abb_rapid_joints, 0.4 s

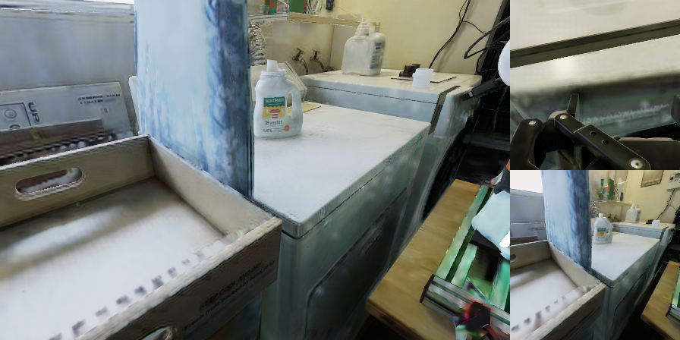R joints -70 9 -10 -133 79 132 52, 224 -536 57, 74 -18 -65, -25 -97 -1, 88. Camera 60 645 258, 67 -59 -46, -67 -74 -2
MoveAbsJ [-70.0,9.2,-10.4,-132.6,78.8,132.3,51.8], vmax, fine, tool0;
g_MoveTo 87.6;

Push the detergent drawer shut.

MoveAbsJ [-70.0,11.6,-9.0,-132.1,87.5,130.7,45.8], vmax, fine, tool0;
